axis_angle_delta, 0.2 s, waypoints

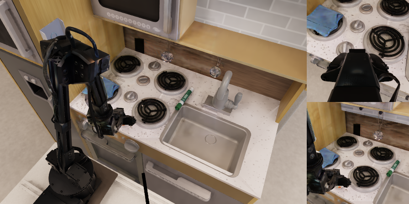R 236 33 31, 65 26 -71, 38 -93 0, 48. Camera -88 -266 644, 55 31 -78, 49 -87 -1

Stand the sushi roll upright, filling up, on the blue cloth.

position: 0.3 0.9 -2.2; rotation: -0.08 0.36 0.93 0.9; gripper: 4.8
